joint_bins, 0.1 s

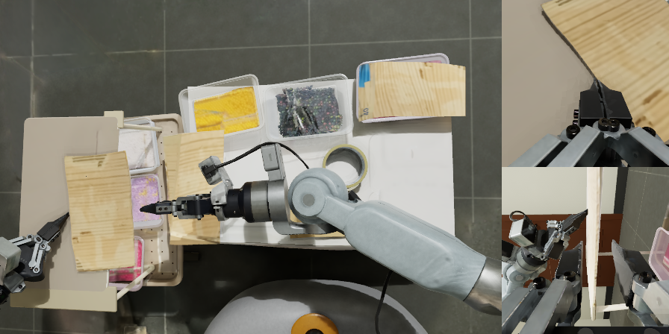R joints -12 73 -54 76 130 -30 -16, 378 288 211, -7 100 -5, 0 -5 -100, 24. L joints -33 26 86 -108 -59 10 32, 362 446 213, 65 -37 -67, -50 -86 -1, 0. Camera 440 4 910, 1 15 -99, -1 -99 -15

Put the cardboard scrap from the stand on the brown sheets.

128 128 128 128 128 128 128 70 128 128 127 128 128 128 128 0
